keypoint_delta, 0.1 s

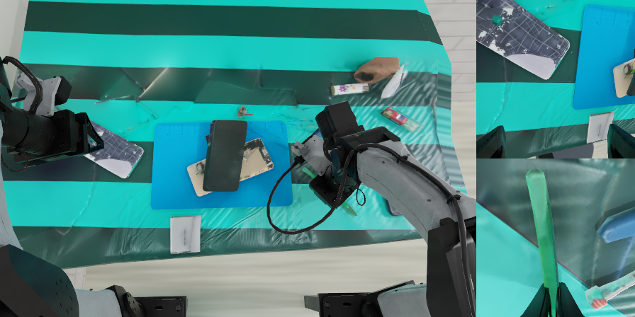R 189 795 193, 1 100 1, 73 -1 68, 7. L -272 644 230, 27 95 14, 95 -29 10, 70. Camera 814, 0 95 31, 100 0 0

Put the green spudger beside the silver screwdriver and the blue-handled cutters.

R500500500505500505494500495 L504500500503500500494502500
